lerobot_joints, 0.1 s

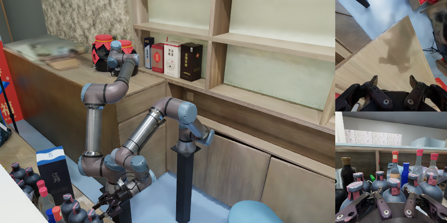R joints 190 -47 73 -14 106 4, -199 545 152, 12 97 -21, 99 -13 0, 63. L joints 40 -63 48 -103 -80 -15, 640 -179 453, 43 -24 -87, 53 85 2, 88. Camera -1034 904 1119, 63 -62 -46, -70 -71 0
{"right_j1.pos": 189.6, "right_j2.pos": -47.0, "right_j3.pos": 72.8, "right_j4.pos": -13.7, "right_j5.pos": 106.4, "right_j6.pos": 4.2, "right_grip.pos": 72, "left_j1.pos": 40.1, "left_j2.pos": -62.8, "left_j3.pos": 48.3, "left_j4.pos": -102.7, "left_j5.pos": -80.2, "left_j6.pos": -14.9, "left_grip.pos": 100}

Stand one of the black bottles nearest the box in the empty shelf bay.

{"right_j1.pos": 188.6, "right_j2.pos": -43.8, "right_j3.pos": 67.7, "right_j4.pos": -11.8, "right_j5.pos": 104.9, "right_j6.pos": 3.8, "right_grip.pos": 59, "left_j1.pos": 40.1, "left_j2.pos": -62.8, "left_j3.pos": 48.3, "left_j4.pos": -102.7, "left_j5.pos": -80.2, "left_j6.pos": -14.9, "left_grip.pos": 100}
